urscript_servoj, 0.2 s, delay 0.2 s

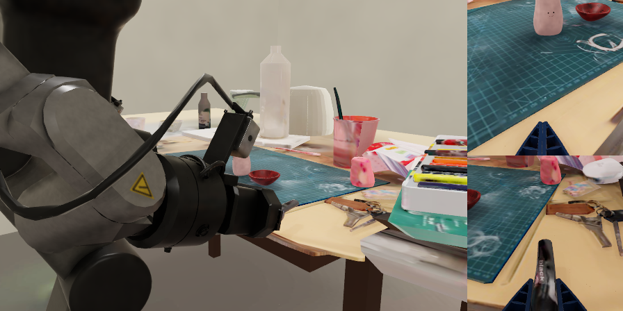R joints 53 -38 2 -100 8 -42 -61, 169 -320 29, 89 32 -31, 34 -94 0, 18. L joints 51 25 -30 -109 -24 -29 77, 137 72 10, 79 -54 -28, -56 -83 0, 0. Camera -142 -729 222, 51 83 -22, 85 -52 0
servoj([0.9194, -0.6575, 0.0309, -1.7469, 0.1383, -0.7363, -1.0664]) # right
rq_move(210) # right
servoj([0.8877, 0.4392, -0.5300, -1.9075, -0.4227, -0.5011, 1.3372]) # left
rq_move(255) # left

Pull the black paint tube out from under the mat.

servoj([0.9168, -0.6506, 0.0384, -1.7671, 0.1428, -0.7122, -1.0696]) # right
rq_move(255) # right
servoj([0.8960, 0.4568, -0.5177, -1.9203, -0.4167, -0.4971, 1.3285]) # left
